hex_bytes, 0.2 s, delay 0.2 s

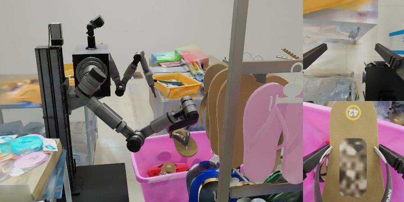R 140 710 1450, -4 81 59, 94 -18 30, 83. L 19 723 2132, 30 95 4, 15 0 -99, 92. Camera 1511, 0 34 94, 100 0 0

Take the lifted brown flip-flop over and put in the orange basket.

80080080080080080089284FA717BB758800952000
